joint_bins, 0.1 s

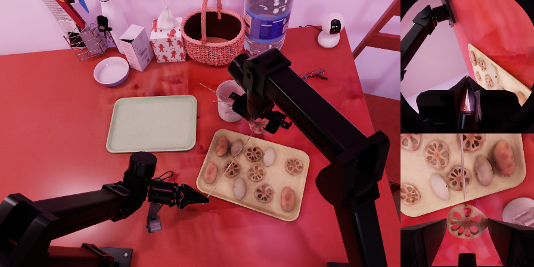R joints 31 131 128 -84 7 68, 392 -81 133, 9 -7 -99, 59 81 -1, 56. L joints -25 85 21 21 63 146, 184 58 97, -5 -95 -31, 31 28 -91, 1. Camera 2 -4 778, 48 11 -87, 7 -99 -9

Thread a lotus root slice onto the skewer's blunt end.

129 128 127 128 128 129 150 128 128 128 128 128 128 0
